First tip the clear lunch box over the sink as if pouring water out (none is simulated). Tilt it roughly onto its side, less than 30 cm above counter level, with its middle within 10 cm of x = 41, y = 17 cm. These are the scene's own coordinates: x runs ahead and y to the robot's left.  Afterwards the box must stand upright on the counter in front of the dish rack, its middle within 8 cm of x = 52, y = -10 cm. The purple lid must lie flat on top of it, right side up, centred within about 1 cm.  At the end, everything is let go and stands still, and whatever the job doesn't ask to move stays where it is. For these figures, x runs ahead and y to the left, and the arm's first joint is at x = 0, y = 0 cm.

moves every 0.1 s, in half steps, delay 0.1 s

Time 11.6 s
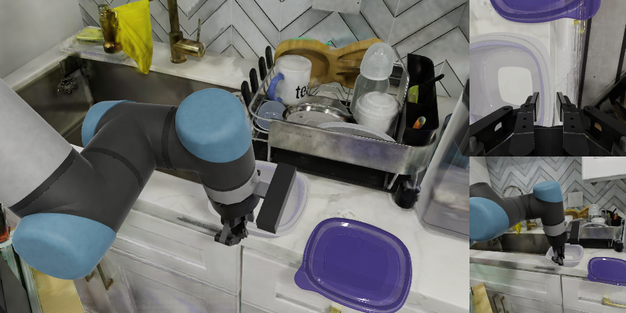C540 R507627357513595530462533413029

R498504500
hold
hold
hold
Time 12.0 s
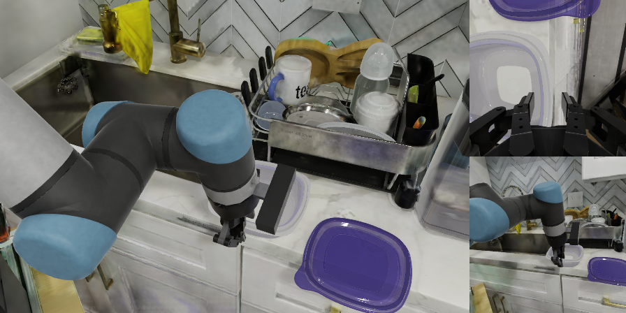C540 R507628357513595530462532413036

hold
R498486496
R495472490
R498442478
R503422468
R544438448494502501505
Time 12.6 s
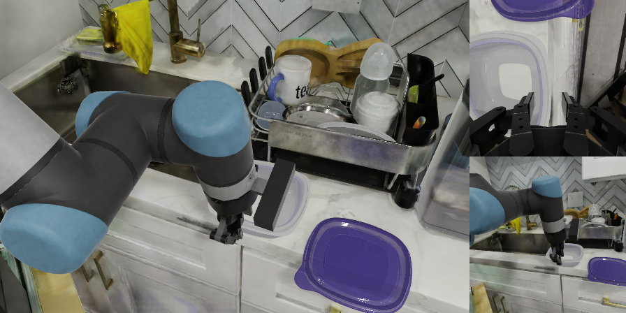C540 R506622355512595530462532413036

R579470435490504503505
R614500424486506505506
R618506421488506505500
R621508419486506505500
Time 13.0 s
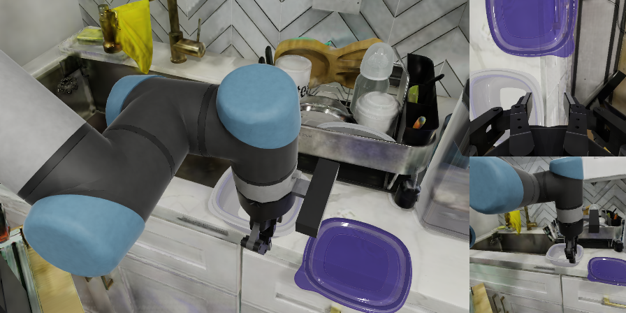C540 R519617343510597524459526412041

R619508417486506505500
R602524431488506505500
R583542445492506503500
R550548470
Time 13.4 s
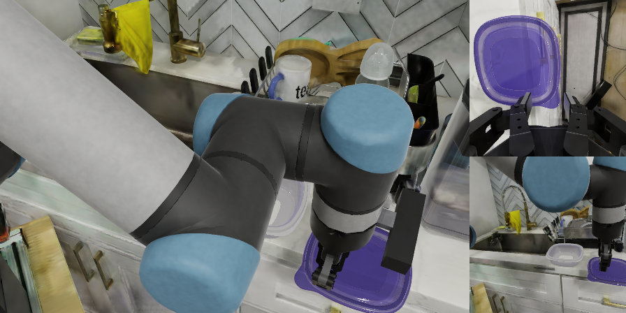C540 R539621330508598516456518412042

R529542483
R510522495
R506510495
R504498498
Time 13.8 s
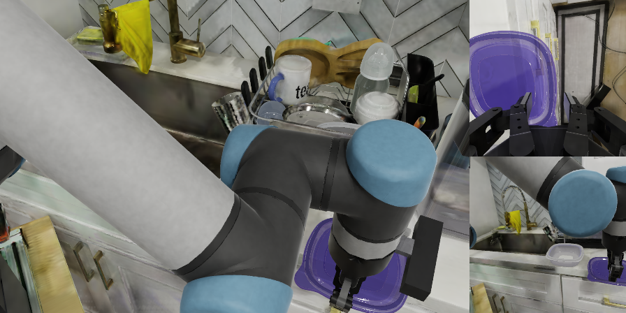C540 R544627328508599515455517412042

R504498498
R504498498
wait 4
R504510498500496500500
R508520497500492500500
R508532497500492500500
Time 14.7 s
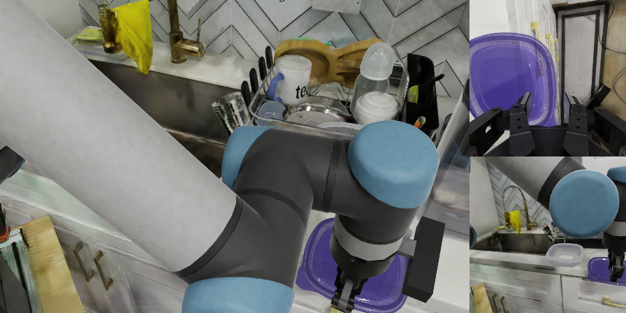C540 R544628327508599515456517412042

R508536497500494500500
R504530500
R502524500
R500510500500498500494
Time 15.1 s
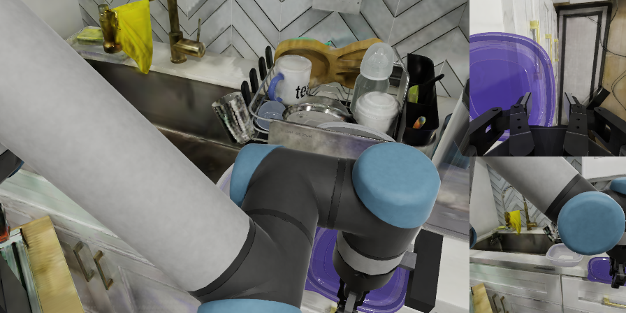C540 R546634327507599515458517411042

R498506500502498500494
R498502502502500500488
R498502502500500500494
R496502502500500502486
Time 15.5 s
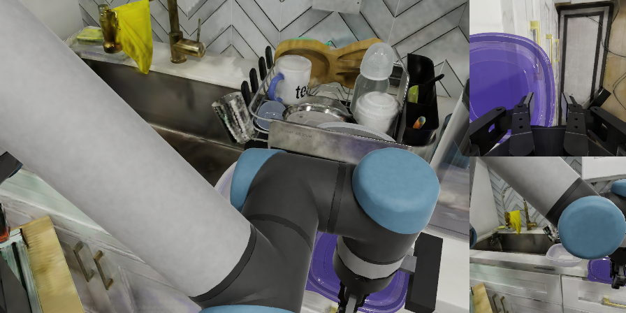C540 R546634326508598516459518411033

R496502502500500502492
R498500502500500500482
R500500500500500500490
R500500500500500500478
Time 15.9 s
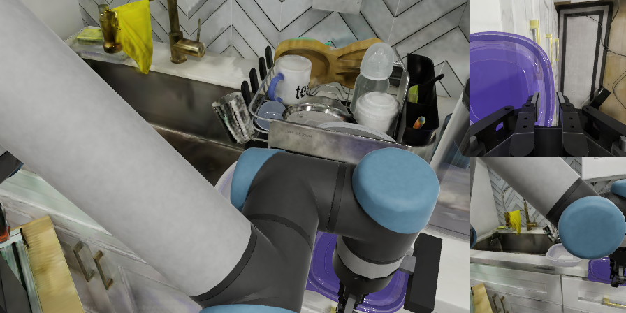C540 R546635327507598516459517411020

R500500500500500500483
R500500500500500500483
R500500500500500500483
hold
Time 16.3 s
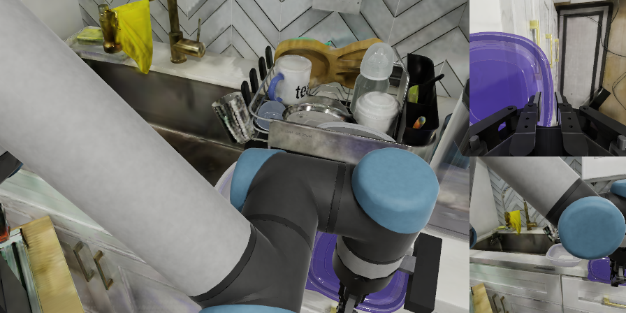C540 R546635327507598516459517411017

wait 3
R500488500
R500476500
R500444500
R502420500
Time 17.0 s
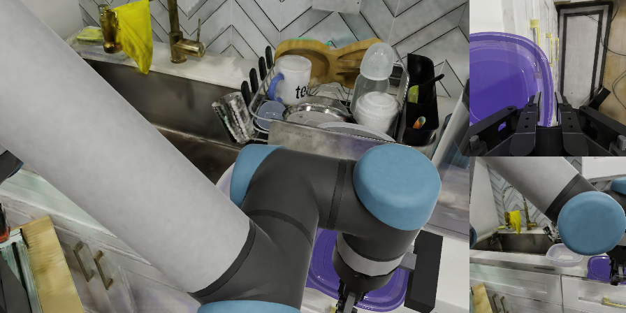C540 R545632327507598516459517411017

R502398500
R502396500
R479418518
R459442536500498498490
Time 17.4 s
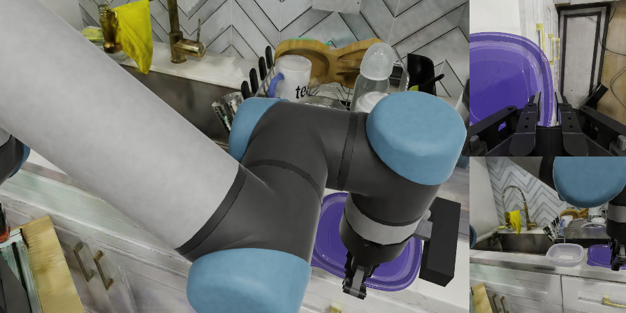C540 R545617327506598516459517411017

R431472558
R419484565500496498490
R410494572
R412496572500496500490
